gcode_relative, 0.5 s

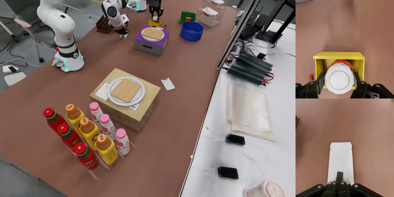R 124 -37 28, -16 57 -81, 96 26 0, 0. L 289 283 84, 1 -4 -100, -100 9 -1, 54. Camera 846 -1122 841, -22 55 -80, 90 44 6

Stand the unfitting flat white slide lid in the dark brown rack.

T1 G91 G1 X0.0 Y0.0 Z0.0 A0.0 B0.0 C0.0 S0.0
T2 G91 G1 X-0.3 Y0.4 Z0.1 A-0.1 B0.1 C0.0 S14.0
